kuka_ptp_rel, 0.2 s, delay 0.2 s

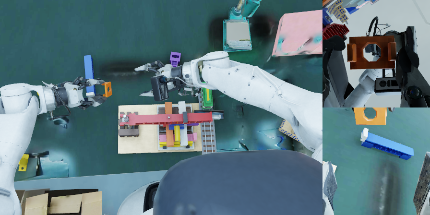R joints -6 -71 -22 -60 -54 -24 -34, 482 99 218, 3 96 -29, 88 11 46, 75. L joints 48 -45 -46 -60 -62 38 -64, 474 222 187, 21 -91 -36, 84 -2 55, 42. Camera 170 52 1050, 26 -2 -97, -7 -100 0

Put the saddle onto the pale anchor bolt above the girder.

R: GRIP(75.4)
L: PTP_REL {A1 0.23, A2 -0.75, A3 -0.28, A4 0.55, A5 -1.06, A6 0.20, A7 -0.25}
L: GRIP(0.0)
